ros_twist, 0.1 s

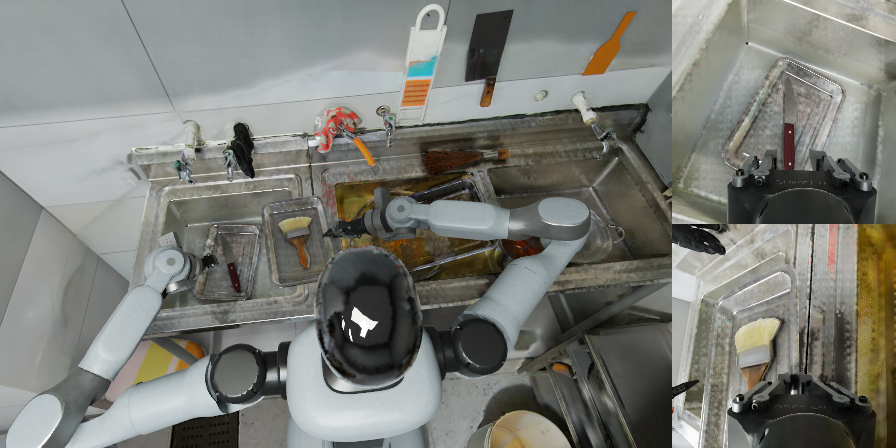R 443 34 228, 27 69 -68, 6 -71 -70, 11. L 393 392 211, 47 -3 -88, 26 -95 17, 38. Camera -164 44 1263, 53 -4 -85, -10 -99 -2

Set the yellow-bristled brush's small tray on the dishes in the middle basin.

right_twist: {linear: {x: -0.002, y: -0.001, z: -0.019}, angular: {x: 0.00, y: 0.00, z: 0.00}}
right_gripper: {position: 0.000}
left_twist: {linear: {x: 0.000, y: 0.000, z: 0.000}, angular: {x: 0.00, y: 0.00, z: 0.00}}
left_gripper: {position: 0.036}
